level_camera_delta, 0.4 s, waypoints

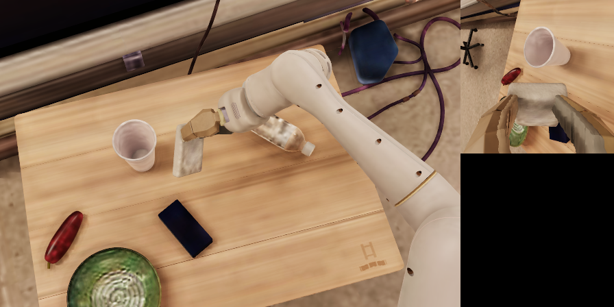R -75 1085 471, -71 70 0, 63 64 44, 61. Camera 1325, 0 93 37, 100 0 0

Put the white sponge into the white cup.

R414485524564465512484
